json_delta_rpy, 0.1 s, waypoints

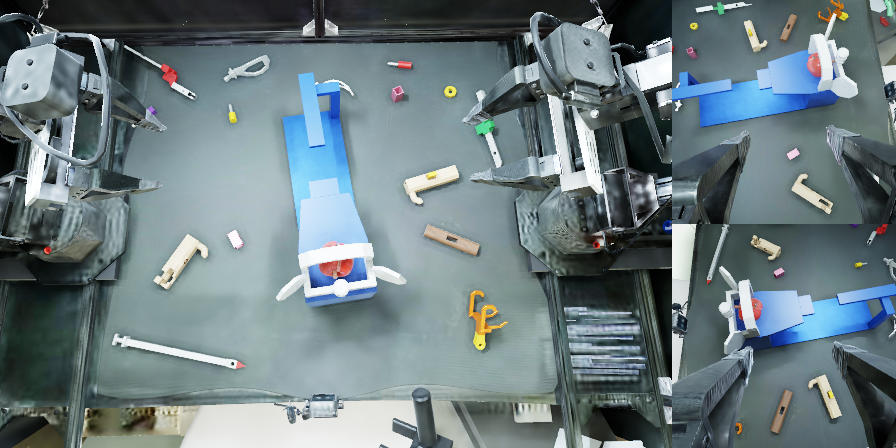R -3 -178 380, 0 75 -66, 100 -1 -1, 60. L -3 179 371, 1 -73 -68, -100 -1 -1, 60. Camera -198 -18 812, 25 -1 -97, -2 -100 1

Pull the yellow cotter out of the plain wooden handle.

{"right": {"position": {"x": -4.7, "y": 10.3, "z": -5.3}, "rotation": {"roll": 1.4, "pitch": -2.3, "yaw": 1.4}, "grip": 0.73}, "left": {"position": {"x": -0.2, "y": -2.0, "z": 5.9}, "rotation": {"roll": -1.2, "pitch": 0.2, "yaw": -0.2}}}
